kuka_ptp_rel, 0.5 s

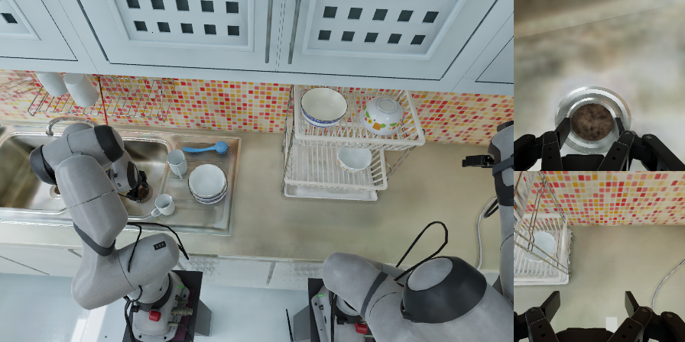R joints -16 -32 -34 -137 5 129 -51, 348 -655 394, 48 -1 -88, -1 -100 0, 88. L joints 32 55 -2 -116 10 170 -60, 470 558 -176, 0 -1 -100, 98 -18 0, 66. Camera -156 -5 1109, 52 1 -85, 5 -100 2

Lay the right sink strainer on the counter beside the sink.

R: GRIP(88.0)
L: PTP_REL {A1 -0.09, A2 0.05, A3 -0.03, A4 0.28, A5 -0.16, A6 -0.58, A7 0.32}
L: GRIP(58.6)
